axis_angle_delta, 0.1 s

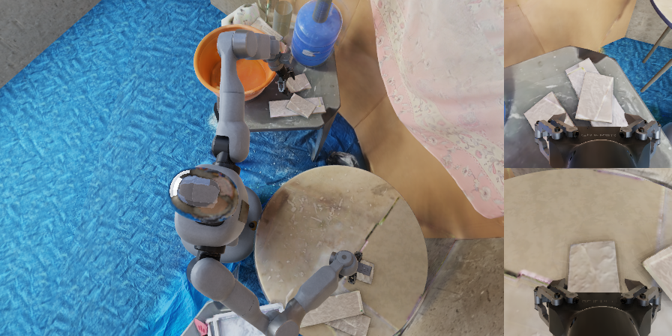R 659 -136 74, 49 -9 -87, -18 -98 1, 102. L 202 714 150, 49 -10 -87, -21 -98 0, 102. Camera 133 -81 1532, -4 23 -97, 98 18 0

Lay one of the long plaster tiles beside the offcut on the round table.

right position: -0.5 -1.1 3.8; rotation: 0.25 -0.14 0.96 3.1
left position: 0.0 0.0 0.0; rotation: 0.20 -0.05 0.98 0.1
